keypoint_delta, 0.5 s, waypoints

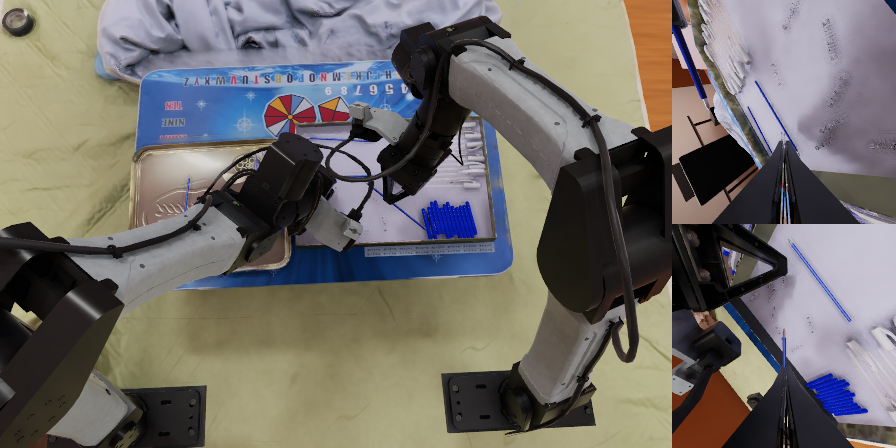R 96 637 244, -29 89 -35, 58 45 68, 1. L 2 681 279, 43 73 53, -48 68 -55, 4. Camera 715, 3 95 30, 100 -3 0

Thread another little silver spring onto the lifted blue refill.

R502499499502502503496498497 L513477507518480513512483506
